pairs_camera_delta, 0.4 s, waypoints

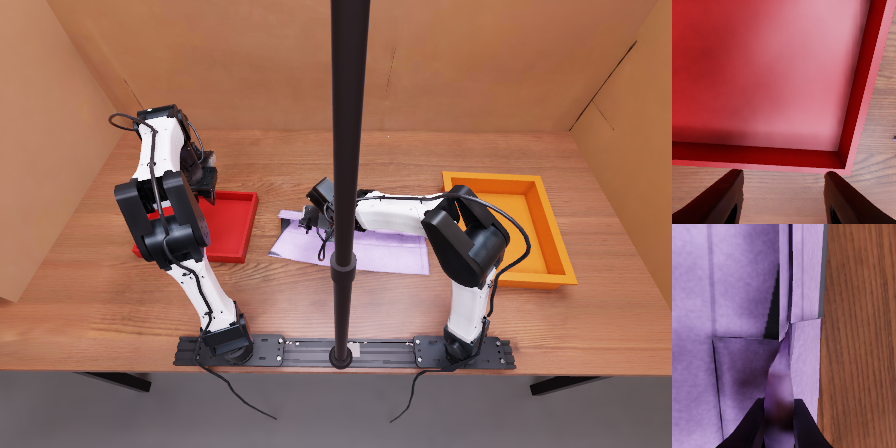R 3 2 928, -10 7 99, 14 -99 8, 11. L -328 -58 854, 0 55 83, 100 0 -1, 38. Camera 845, 0 -55 -84

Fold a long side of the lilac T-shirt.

R: position x=+7 y=-7 z=-2 rotation rx=+6.0 ry=+2.1 rz=+0.3 grip=-11 | L: rotation rx=+0.0 ry=+0.0 rz=-0.1 grip=-1
